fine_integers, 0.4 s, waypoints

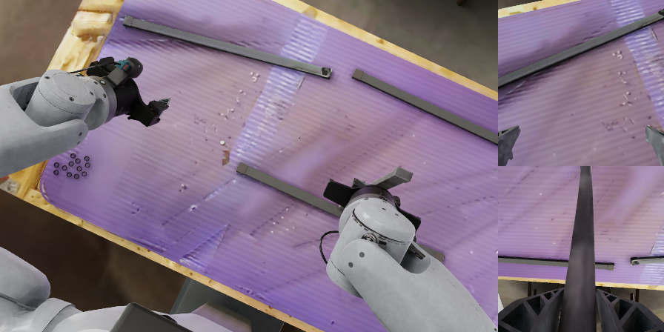R 338 -119 325, 47 2 -88, -3 100 0, 20. L 351 303 236, 54 -14 -83, -26 -96 -1, 83. Camera 130 -3 1247, 17 8 -98, 43 -90 0
33780,-11933,32535,-390,26471,137,1988,35089,30325,23621,29147,-3970,8992,8260

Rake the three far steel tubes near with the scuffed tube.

32068,-12021,32684,-481,27239,85,0,35090,30325,23621,29147,-3970,8992,8260
